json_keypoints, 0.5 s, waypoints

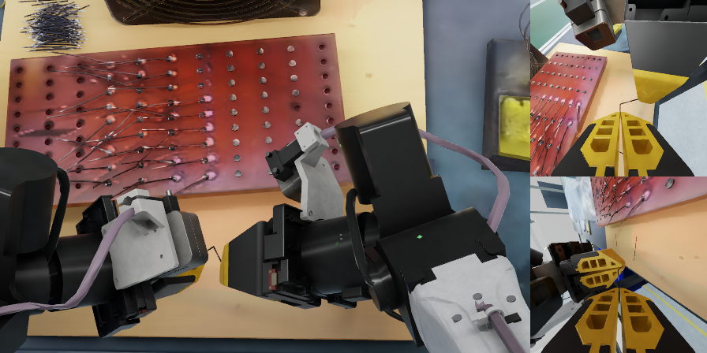R 238 4 106, -4 85 -53, -1 -53 -85, 0. L 256 42 87, 26 -75 -61, -95 -30 -3, 0. Camera 94 -89 864, 29 9 -95, 3 -100 -8
{"right": {"points": [242.7, -98.2, 168.9, 237.8, 8.9, 114.1, 237.6, -1.7, 97.1]}, "left": {"points": [224.8, 131.9, 159.8, 246.4, 38.9, 86.4, 265.5, 44.9, 87.1]}}

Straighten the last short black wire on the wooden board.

{"right": {"points": [281.9, -86.3, 171.0, 242.9, 13.1, 115.3, 241.7, 1.5, 99.1]}, "left": {"points": [227.0, 137.3, 155.1, 249.5, 47.6, 78.0, 268.3, 48.5, 85.0]}}
